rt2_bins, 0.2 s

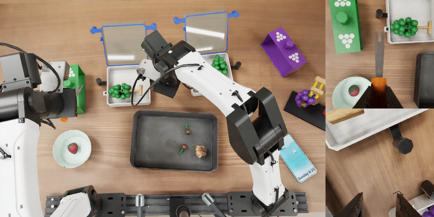R 362 22 86, 13 7 -99, 93 -37 9, 30. L 261 275 231, 36 -12 -93, -2 -99 12, 15. Camera 28 34 902, 30 0 -95, -2 -100 -1

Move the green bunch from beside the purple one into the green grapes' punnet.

0 127 94 123 118 117 74 177 128 128 128 128 128 128 255
